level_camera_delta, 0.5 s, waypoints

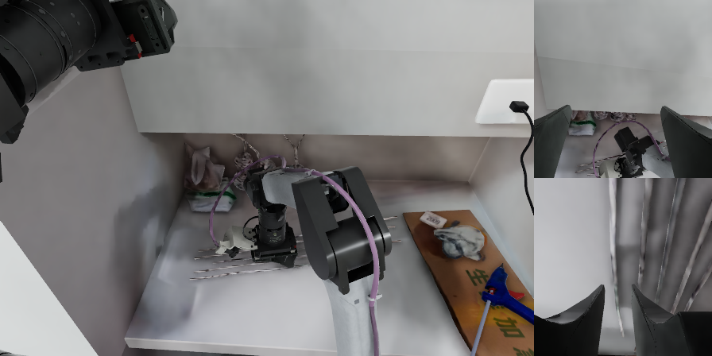R 47 690 508, 1 100 -1, -15 1 99, 25. L -149 118 404, 14 -6 99, 97 -21 -15, 87. Camera 720, 0 65 76, 100 0 0

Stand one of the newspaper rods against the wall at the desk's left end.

R501514493500499500499 L500500500500500500500
